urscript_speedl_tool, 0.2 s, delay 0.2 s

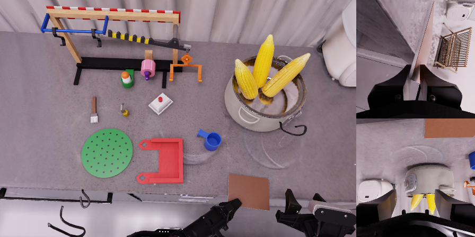R 328 601 51, 13 58 80, -99 0 16, 64. L 200 769 44, 82 28 50, 17 -95 26, 12. Camera 772, 2 91 40, 100 -2 0

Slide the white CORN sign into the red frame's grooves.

speedl(in_tool([0.000, 0.000, 0.000, 0.00, 0.00, 0.00]), a=5) # right
rq_move(65) # right
speedl(in_tool([-0.003, 0.014, -0.002, 0.04, 0.00, 0.00]), a=5) # left
rq_move(243) # left
